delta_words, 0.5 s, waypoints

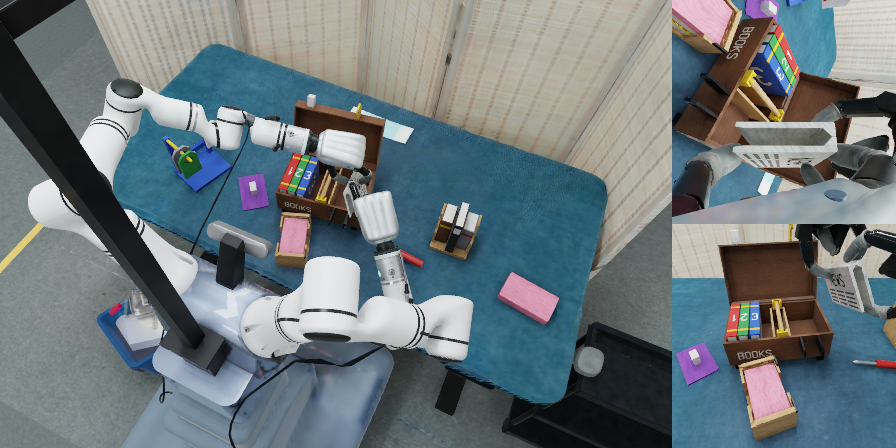R 54 923 636, -38 50 77, -25 -86 44, 65, tips -4 83 135, -14 138 153, -15 87 76, -34 78 72, -51 80 66. L 51 925 685, 29 92 -28, 93 -34 -15, 19, tips 1 94 120, 21 115 148, 21 87 84, 37 78 73, 54 80 67. Camera 1155, 1 85 53, 100 -1 0

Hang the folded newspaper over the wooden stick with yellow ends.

R right 0 open 25t500494504i501507500r500500500 L down 1 near 2 tipaway 0 close 19t500500501i500500500
